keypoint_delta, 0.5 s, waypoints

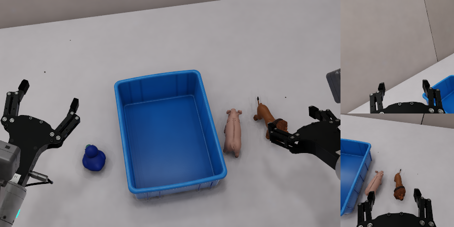R 205 605 358, -32 54 78, 92 -1 39, 72. L -183 531 357, 29 -11 95, 94 22 -26, 72. Camera 750, 0 85 52, 100 0 0

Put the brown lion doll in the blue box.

R497495509518541475521543467 L481501496500501500500501500
